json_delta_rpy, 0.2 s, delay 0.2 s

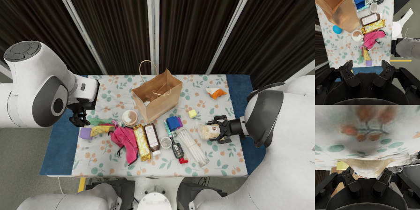R 344 -268 48, -8 86 -50, -99 -3 11, 78. L 329 256 320, -2 -1 -100, -100 -1 2, 85. Camera 121 -23 901, 39 4 -92, 5 -100 -2

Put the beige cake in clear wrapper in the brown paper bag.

{"right": {"position": {"x": -0.6, "y": 0.1, "z": -0.2}}}
